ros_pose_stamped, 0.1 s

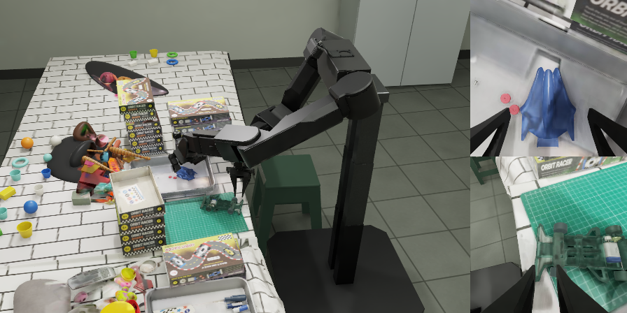R 372 151 41, 16 72 -68, 97 -23 -1, 23. L 561 -45 40, 21 -35 -91, -87 -50 0, 87. Camera 545 1630 1222, -9 -82 -56, -99 11 0
right_pose: {position: {x: 0.3719, y: 0.1506, z: 0.0411}, orientation: {x: -0.718, y: -0.568, z: -0.312, w: 0.253}}
right_gripper: {position: 0.0228}
left_pose: {position: {x: 0.5613, y: -0.0454, z: 0.0400}, orientation: {x: 0.847, y: -0.490, z: 0.180, w: 0.101}}
left_gripper: {position: 0.0869}

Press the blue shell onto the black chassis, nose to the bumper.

right_pose: {position: {x: 0.3661, y: 0.1525, z: 0.0397}, orientation: {x: -0.725, y: -0.559, z: -0.316, w: 0.248}}
right_gripper: {position: 0.0222}
left_pose: {position: {x: 0.5605, y: -0.0415, z: 0.0374}, orientation: {x: 0.846, y: -0.492, z: 0.182, w: 0.098}}
left_gripper: {position: 0.0881}
